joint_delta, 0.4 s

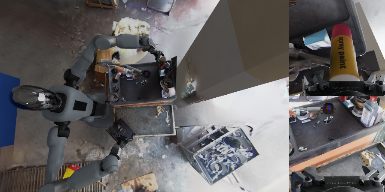R joints 71 34 -103 100 77 -26 -53, 474 -133 271, 16 67 -72, 97 -23 1, 97. L joints 123 43 -37 -53 59 -23 -28, 706 565 148, 62 -8 -78, 14 99 1, 80. Camera 602 -21 1305, -3 17 -98, 99 14 0

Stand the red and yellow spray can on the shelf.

R500500500500500500500501 L295446593360561472526501
